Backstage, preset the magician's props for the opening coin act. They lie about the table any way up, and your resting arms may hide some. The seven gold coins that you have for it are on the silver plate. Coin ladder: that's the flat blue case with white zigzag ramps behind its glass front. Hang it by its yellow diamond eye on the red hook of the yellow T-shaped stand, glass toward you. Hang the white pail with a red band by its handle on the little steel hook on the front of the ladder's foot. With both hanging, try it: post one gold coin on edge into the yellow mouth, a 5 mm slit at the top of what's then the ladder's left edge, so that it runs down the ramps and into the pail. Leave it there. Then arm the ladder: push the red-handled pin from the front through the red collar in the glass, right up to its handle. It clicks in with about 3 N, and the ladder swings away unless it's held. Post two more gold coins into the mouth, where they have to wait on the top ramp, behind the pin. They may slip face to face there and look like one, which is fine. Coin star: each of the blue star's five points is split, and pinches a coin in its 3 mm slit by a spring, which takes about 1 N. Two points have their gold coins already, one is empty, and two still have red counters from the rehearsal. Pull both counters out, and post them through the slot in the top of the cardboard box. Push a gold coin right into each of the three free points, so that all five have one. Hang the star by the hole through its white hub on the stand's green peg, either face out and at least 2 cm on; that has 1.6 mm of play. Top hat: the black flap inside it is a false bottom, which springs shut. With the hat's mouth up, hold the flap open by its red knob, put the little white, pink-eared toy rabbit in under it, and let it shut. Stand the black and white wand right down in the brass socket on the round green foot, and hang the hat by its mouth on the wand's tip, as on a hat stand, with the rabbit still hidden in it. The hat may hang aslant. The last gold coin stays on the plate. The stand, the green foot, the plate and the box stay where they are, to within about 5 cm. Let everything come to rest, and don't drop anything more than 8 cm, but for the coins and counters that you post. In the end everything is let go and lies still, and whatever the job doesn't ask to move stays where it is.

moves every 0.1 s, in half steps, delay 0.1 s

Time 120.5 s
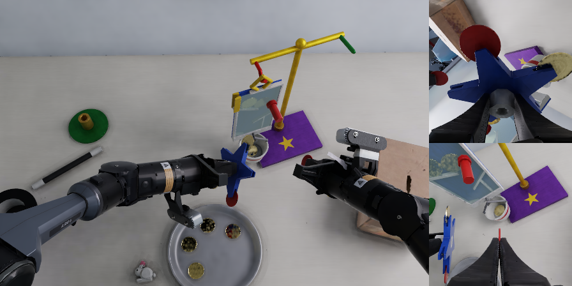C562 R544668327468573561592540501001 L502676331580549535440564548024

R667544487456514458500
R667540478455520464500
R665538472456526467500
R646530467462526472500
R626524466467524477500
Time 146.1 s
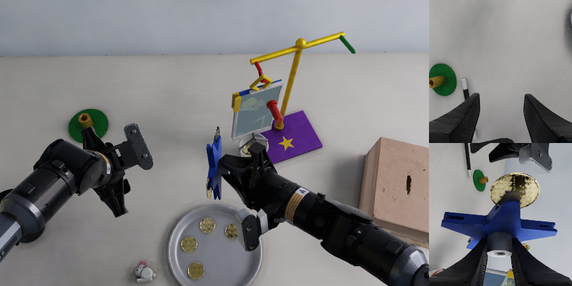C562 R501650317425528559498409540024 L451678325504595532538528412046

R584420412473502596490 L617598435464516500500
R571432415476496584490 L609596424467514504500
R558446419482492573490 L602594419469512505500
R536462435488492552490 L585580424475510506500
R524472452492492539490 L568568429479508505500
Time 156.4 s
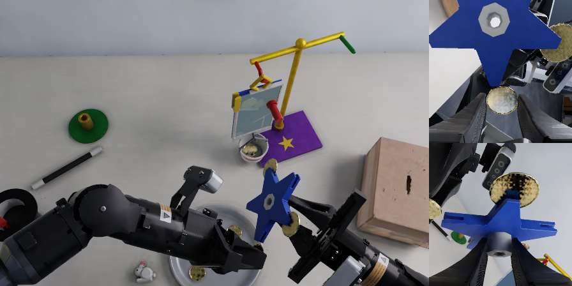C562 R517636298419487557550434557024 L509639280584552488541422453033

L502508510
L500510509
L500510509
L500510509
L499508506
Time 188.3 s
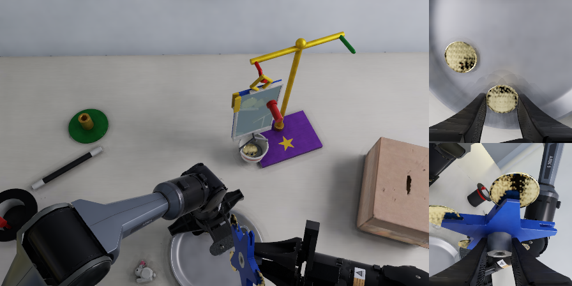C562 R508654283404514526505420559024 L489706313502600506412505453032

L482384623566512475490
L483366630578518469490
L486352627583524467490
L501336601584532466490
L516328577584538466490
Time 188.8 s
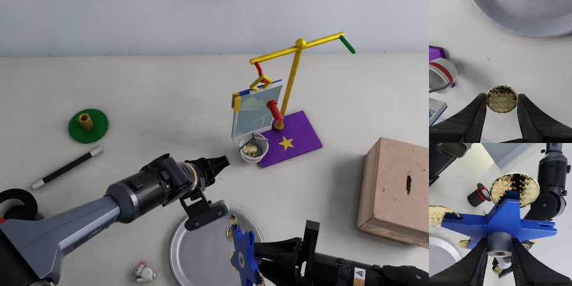C562 R508654283404514526505420559024 L485684334522585549411537475032

L540326533581548466490
L557326501576554468490
L570334461569560469490
L579342434562564470490
L577358402554568471490
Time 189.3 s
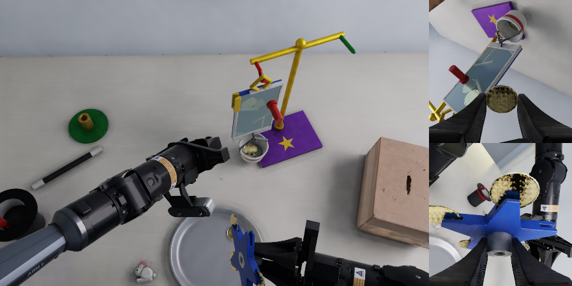C562 R508654283404514526505420559024 L497653331561545565423554535032

L573372380546572474490
L559392357539574479490
L548408348534572481490
L532428358527564486490
L520444369521556488490
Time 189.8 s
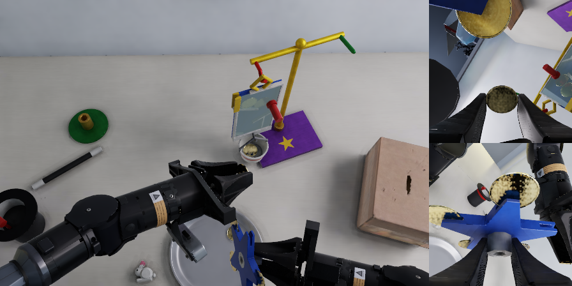C562 R508654283404514526505420559024 L507638304590526535457548576032

L508458403515542492490
L503464430512530493490
L502468461510516494490
L499470479507508495490
L498472490505504494490
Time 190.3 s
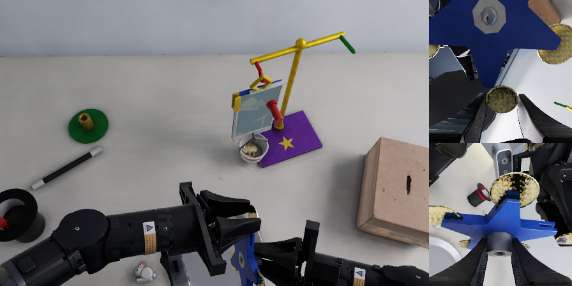C562 R508654283404514526505420559024 L508637293595524522469544584032

L498472495504504493490
L500472496504504493490
L499472497504502493490
L499476497505502494490
L499480502504500496490
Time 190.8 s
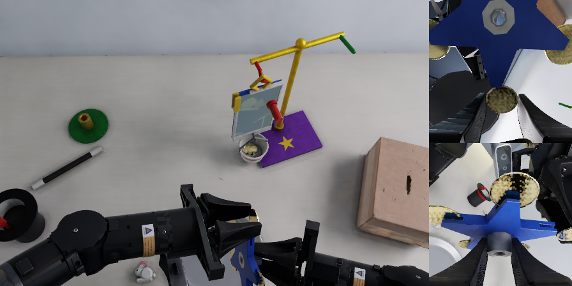C562 R508654283404514526505420559024 L508636291595523520472544585032

L501484503
L500488504
L499494502
hold
hold
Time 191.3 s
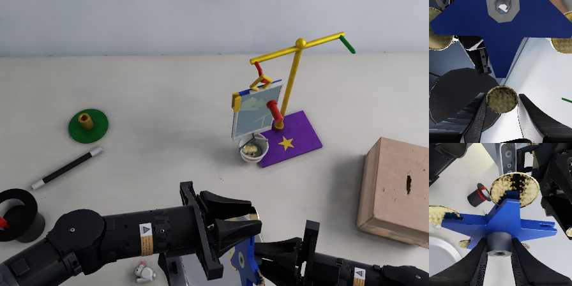C562 R508654283404514526505420559024 L508634292596521520472544586032

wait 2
L500502500
L498504499
L497508496
L496510494502502501490
L495516491
L495520488
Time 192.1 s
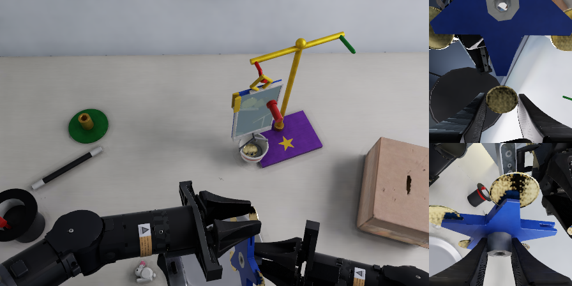C562 R508654283404514526505420559024 L508634291596520521473542587032

L496520489
L498518490
L500516491
L500514491
L499510493
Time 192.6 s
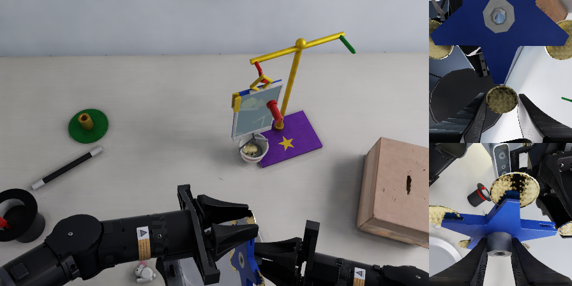C562 R508654283404514526505420559024 L507635291596520521472542587032

L499510493
L499510493
L501510494
L500508496
L501504498
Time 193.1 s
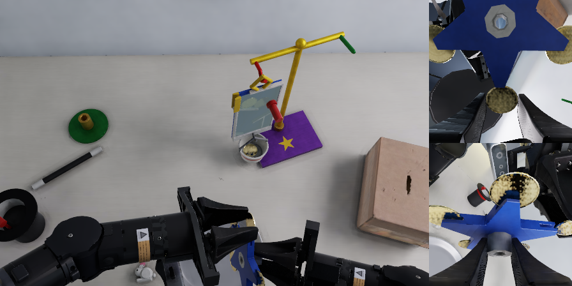C562 R508654283404514526505420559024 L507636290596521520473542586032

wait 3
L500502500
hold
L499502497
L500502496
L498504495
L498506495
L498508495
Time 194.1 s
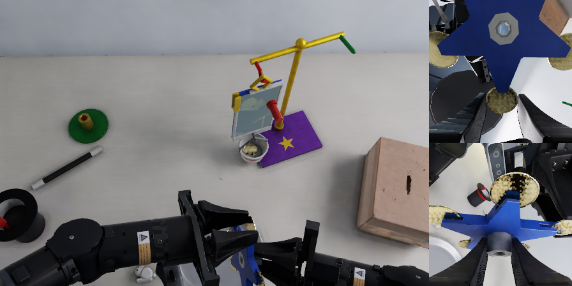C562 R508654283404514526505420560024 L507637289596521520473543586032

L498512495
L496516494
L496520494
L496516496
L496514498
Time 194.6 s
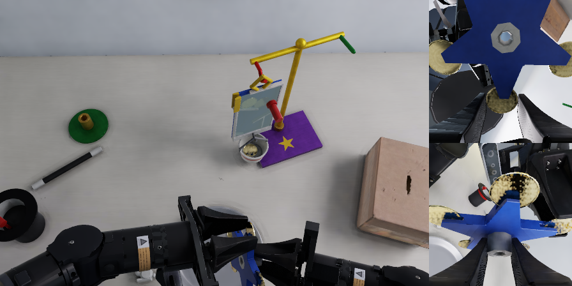C562 R508655282404514526504420560024 L507639287596520520473543586032

L496514498
L496514498
L496514498
L496514498
L496514498
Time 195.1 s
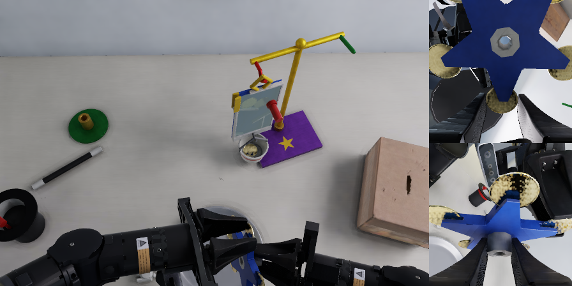C562 R508655282404514526504420560024 L507640287596519520473543586032

L496514498
L496514498
L496514498
L498512499
R501498503 L498510499
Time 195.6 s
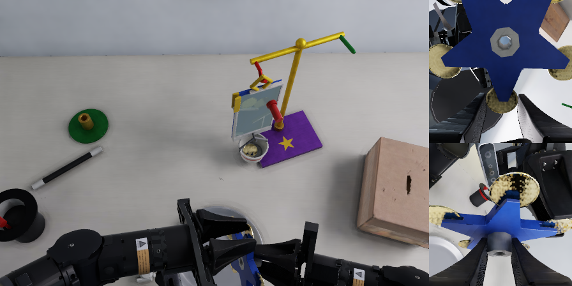C562 R508655282404515525503420560024 L507640287596519520473543586032

R501496503 L498510499
R501496503 L500508500
R501496503 L500508500
R501496503 L500508500
R501496503 L501502503
R501498503 L503496504
R501498503 L504490506500498504490
R501496503 L505484509
R501496503 L505486509501500503514
L504486506500500500514
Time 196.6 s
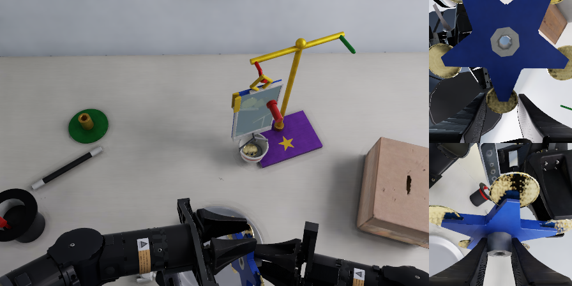C562 R508654283405514527505420560024 L507641287595523520472542586040

L504486506501500498509
R497508492 L504482506
R498512490500496496490 L505480509
R498512490500496496490 L505480509
R499512493 L504480506
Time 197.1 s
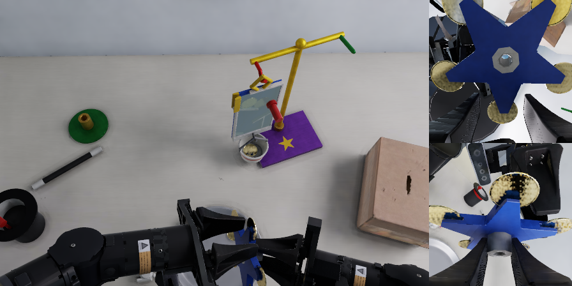C562 R508653284405512527506420559024 L507641287595524519472542586045

R499510493 L504480504
R498508495 L503484504
R500506496 L502490501
R501504498 L502496501
hold
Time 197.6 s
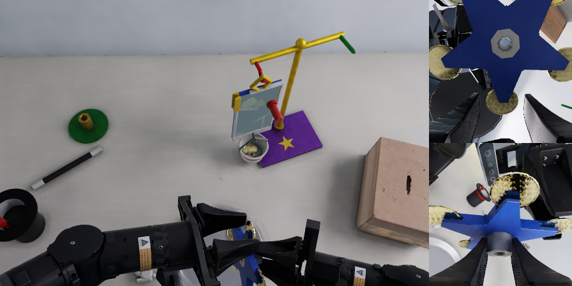C562 R508654283404514526505420559024 L507639288595522520472543586045

hold
hold
hold
R502502514500506496490 L495498497
R504502529501510494490 L487496496
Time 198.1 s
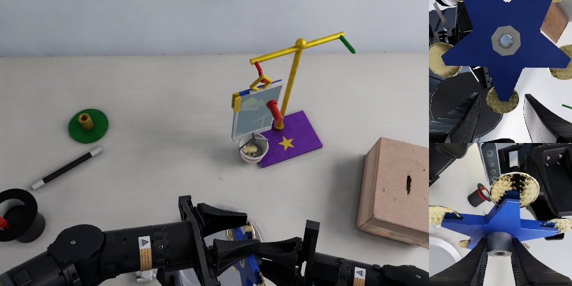C562 R508655283405514526504420559024 L507639288596522520473543586045

R512500566503524486490 L467490495
R518496596503532481490 L448484492501498498500
R534492630503548475490 L428494505494492499500
R548488651503556472490 L417508519487484503500
R566478660503564472490 L410524547479472503540
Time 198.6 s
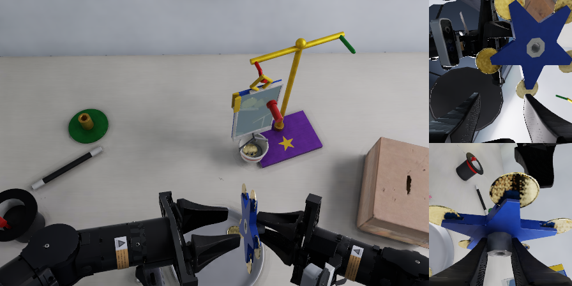C562 R514654305419527551507417555024 L495636291594521526467545583052

R580470660503568475490 L408536568471462504540
R597460651503572477490 L404544591464452500537
R608448643505574480490 L400548604460444496518
R619438630505578485490 L391552604458440490506
R628434621507580486490 L385556602457438488500
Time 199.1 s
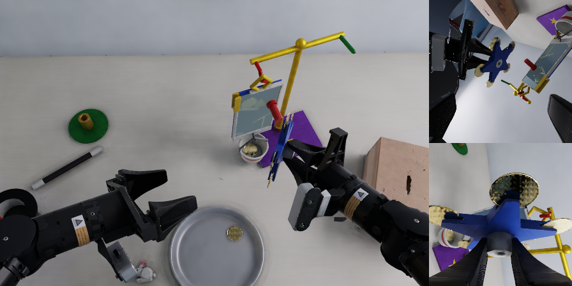C562 R530647332453536581517414548024 L476641310582527551445561557097

R634436613504582488490 L375560590456438485500
R637442607502584492490 L369558580458438481500
R622456591500578496490 L361558565458436477500
R609466578501572498490 L357558554461436474500
R581476558503556499490 L353558537463436471500
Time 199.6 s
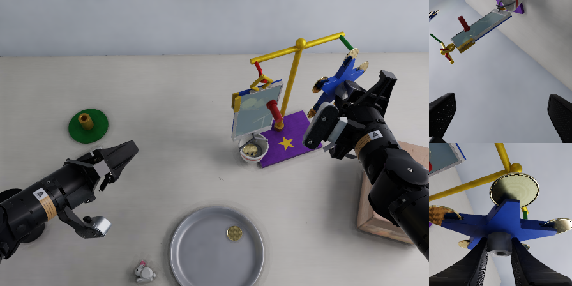C562 R555638353504537593533412534024 L447651328556535575439579508097

R560480541503542499490 L349558526464436469500
R536482522504524500490 L348556510467434464500
R520482510504512500490 L349558499469434463500
R512482504504506500490 L351558482473432460500
R508482502505504498490 L352558470475432456500
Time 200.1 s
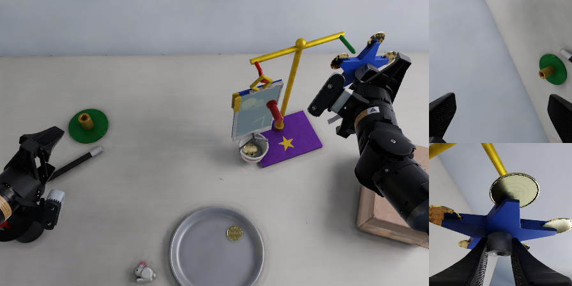C562 R561638358518538591538412529024 L413661332524543587466588467097

R508482502505504498490 L358558454478430454500
R508482502504504500490 L361558443481430453500
R508486502 L368558428486428451500
R506490501 L373558418490428448500
R503496499 L387558404494426448500
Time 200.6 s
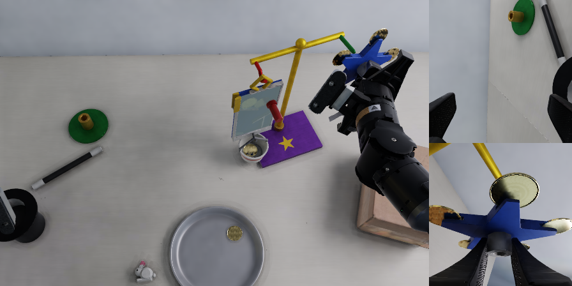C562 R562636359519536591538412527024 L378672318489550586522585453097

L394556394497424447500
L409556386502424445500
L421558381507424445500
L452566398510438444500
L478574418512450444500
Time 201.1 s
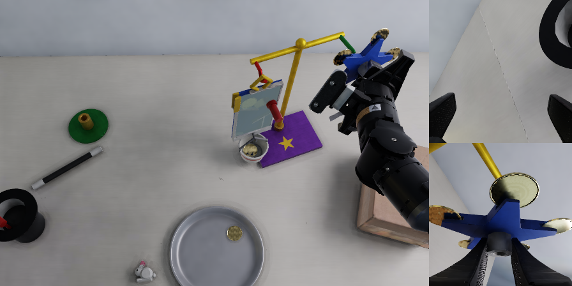C562 R562636359519536591538412527024 L358682295464557574570569481097

L524584461516476441500
L556592494519496438500
L597590530525518436500
L622584551528530438500
L626562553529532445500
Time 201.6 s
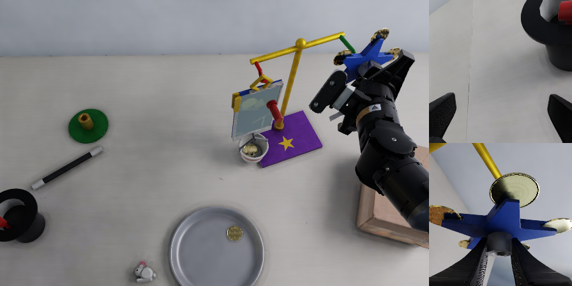C562 R562636359519536591538412527024 L370701296490556583593535487097

L617542547527530453500
L592522534521522466500
L573510525517516475500
L548500515510510485500
L534496508506506492500
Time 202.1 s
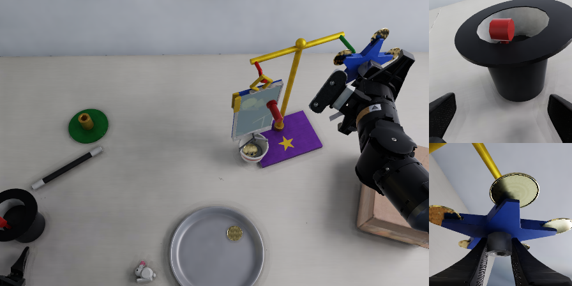C562 R562636359519536591538412527024 L382706301508546589596519481097

L526494506503506495500
L524496505503504495500
L524496505503504495500
L522496504503504495500
L519496503
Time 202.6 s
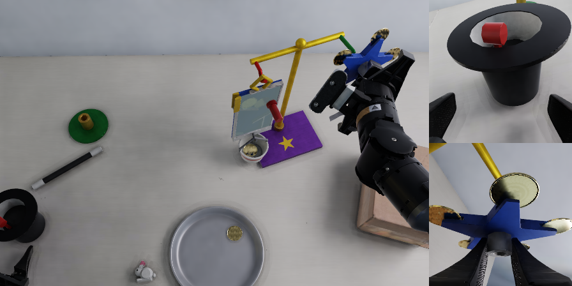C562 R562636359519536591538412527024 L384705302510544589596518480097

L513498502
L506498501
hold
hold
hold
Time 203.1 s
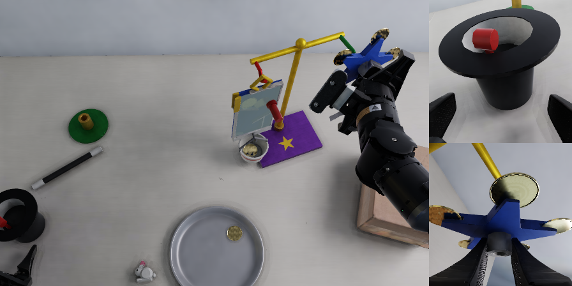C562 R562636359519536591539412527024 L385705302512544589596517479097

hold
R499500502
R500500504
R497500510
R495502515
R492506521
R493512523
R494514522
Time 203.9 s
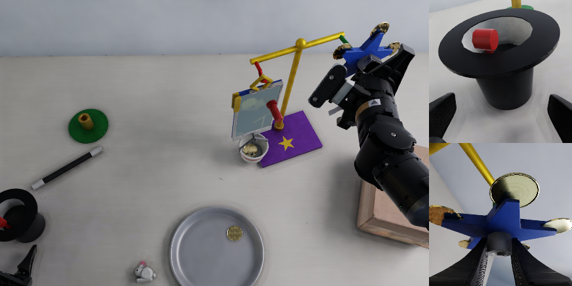C562 R561634361519535592539411525024 L385705302512544589596517479097

R495514520
R497512516
R497512514
R498512513
R499512511
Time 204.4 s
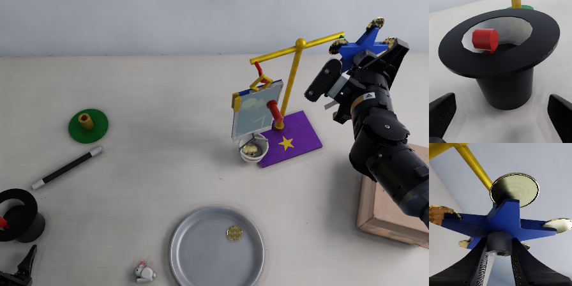C562 R560635364519535592539411526024 L385705302512544589596517479097

R499512506
R500512504
R500512504
R500512504
R501510503
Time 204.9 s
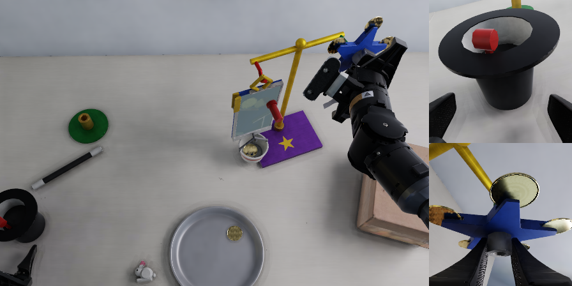C562 R560636364519535592539412526024 L385705302512544589596517479097

R501506503
hold
hold
hold
hold
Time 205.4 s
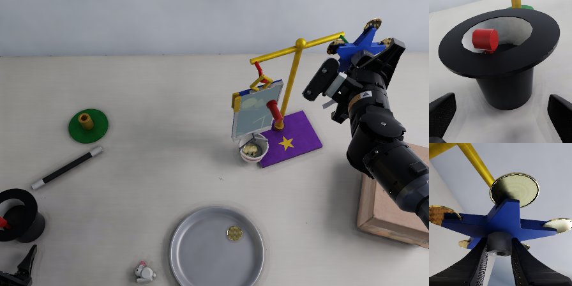C562 R560636365520536591538412527024 L385705302512544589596517479097

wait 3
R498500504
R496500507
R495502511
R495502515
R495502511
R495500511
R494500513
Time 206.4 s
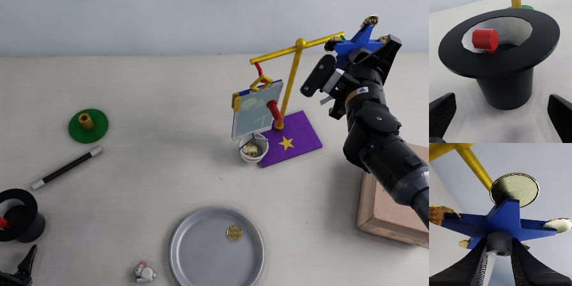C562 R559637367520536591538412527024 L385705302512544589596517479097

R493500514
R493502514
R493502514
R493502514
R493500514
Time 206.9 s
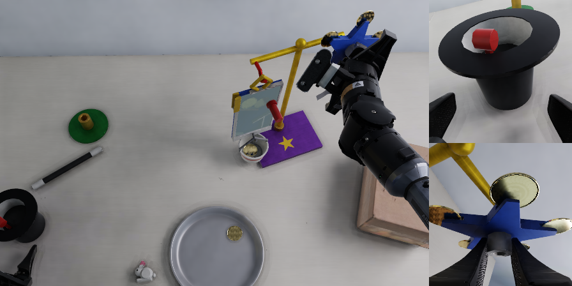C562 R558637370520536591538412527024 L385705302512544589596517479097

R493500514
R495500511
R496502507
R496500503
hold
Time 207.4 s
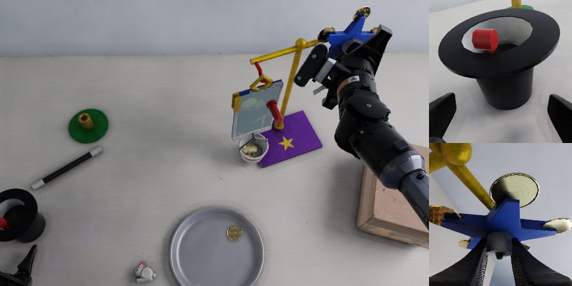C562 R557637372520536591538412526024 L385705302512544589596517479097

hold
hold
hold
R498500499500500500516
R498500499500500500516
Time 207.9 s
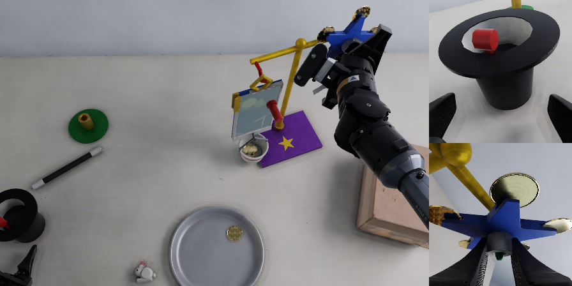C562 R557637372519536591538412526033 L385705302512544589596517479097

R498500499500500500510
hold
hold
hold
R499498488 L503506508495500487500
R497494479 L505510518492500471500
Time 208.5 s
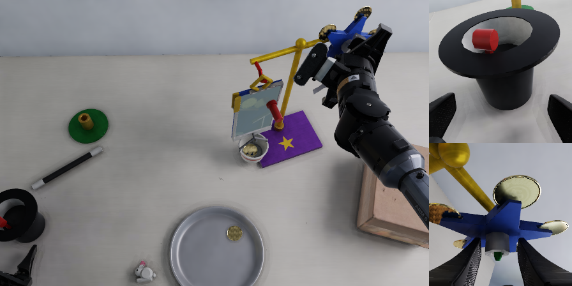C562 R557637372519535591538411526038 L386705303514544589597512479097

R491486455 L502510514494500477500
R486480437 L496508507495500487500
R489482441 L495508502
R493488452 L497506501
R497496470 L498506499
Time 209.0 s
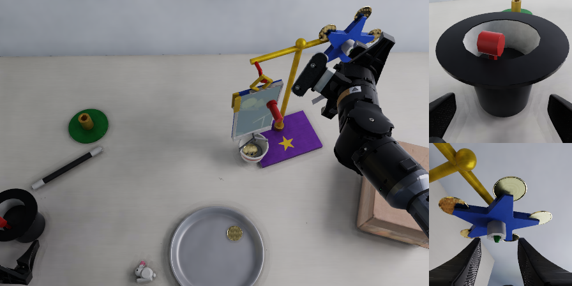C562 R555632363519535592539411526038 L386705304517544588598504479097

R499502484 L498506499
R502504492 L498506499
R501506494 L498506499
R501504494 L498504499
R501504494
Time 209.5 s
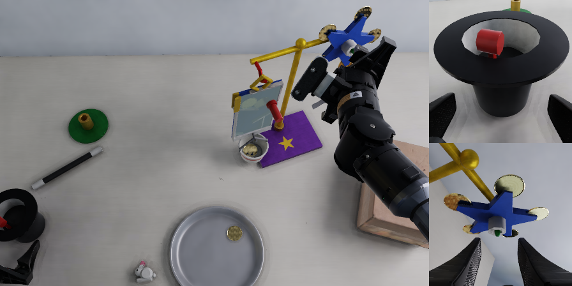C562 R554633362520535592538411526038 L386706304517544588598504479097

R500502496
hold
hold
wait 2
L501502507
L503506513
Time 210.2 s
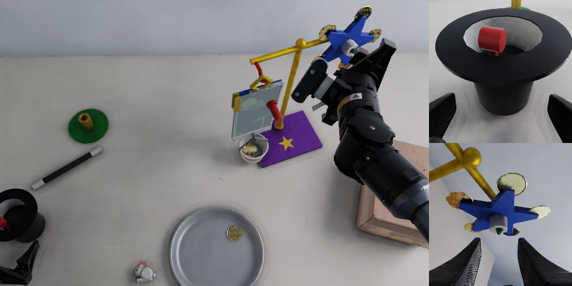C562 R554633361520535591538411526038 L386706304518545587597504478097

L505510522499500497500
L505514531500498496500
L504518538498496495500
L502520541500496496500
L498514535
